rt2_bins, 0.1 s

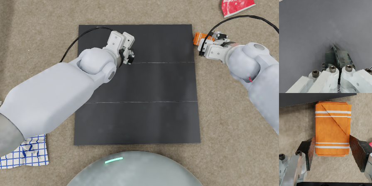R 596 -366 41, 60 -4 -80, 77 -23 59, 51. L 591 -45 26, 48 -35 -81, -58 -81 0, 0. Camera 287 -38 732, 17 -3 -99, -9 -100 2

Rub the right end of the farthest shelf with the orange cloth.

0 118 129 129 128 128 128 229 128 128 128 128 128 128 255
